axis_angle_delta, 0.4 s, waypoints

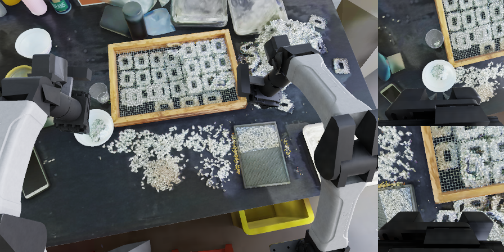R 445 -307 23, 5 25 -97, 98 -20 0, 30. L 413 241 113, 21 -6 -98, -26 -97 1, 16. Camera 144 -8 763, 34 -5 -94, -18 -98 -1

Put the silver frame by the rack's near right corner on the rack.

right position: -0.2 0.0 -1.1; rotation: -0.12 0.99 -0.08 1.4; gripper: 2.9
left gripper: 1.6
